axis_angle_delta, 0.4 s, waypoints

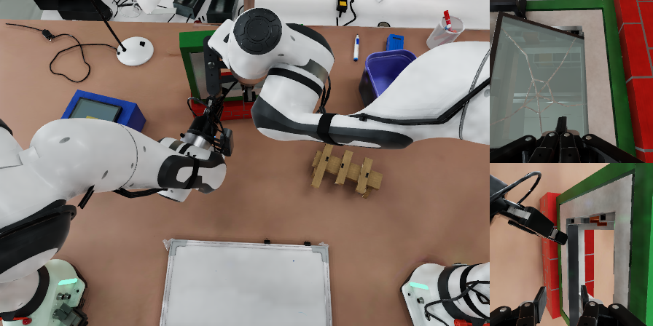R 500 3 280, 45 6 -89, 89 10 45, 45. L 536 68 173, 93 -36 1, 1 1 -100, 0. Camera 0 2 927, 38 0 -93, 1 -100 1

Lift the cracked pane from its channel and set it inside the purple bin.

right position: 0.5 0.0 0.6; rotation: -0.41 -0.89 -0.21 1.3; gripper: 4.5
left position: 0.2 0.0 0.2; rotation: -0.23 -0.84 0.49 0.7; gripper: 0.0
